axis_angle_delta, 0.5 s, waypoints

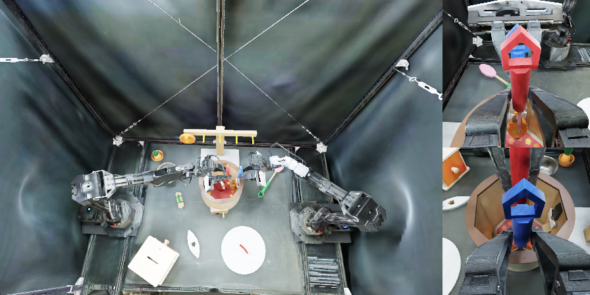R 152 -101 258, -9 85 -53, 99 10 -2, 17. L 149 -49 278, 10 -96 -28, -99 -10 1, 16. Camera -204 -17 1252, 44 0 -90, 3 -100 1

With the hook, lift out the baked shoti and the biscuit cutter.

right position: 0.1 -0.2 -0.3; rotation: -1.00 0.07 -0.04 0.6; gripper: 0.0
left position: 0.1 0.0 0.8; rotation: -0.65 -0.75 0.12 0.7; gripper: 0.0
